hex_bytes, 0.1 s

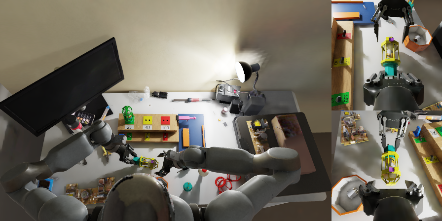R -23 1270 312, -57 81 10, 18 1 98, 86. L -129 1269 333, 49 85 -19, -17 -11 -98, 34. Camera 1305, 2 90 44, 100 -2 0

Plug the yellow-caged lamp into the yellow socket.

8137FE8068008008002288037F47F28027F4805FFF
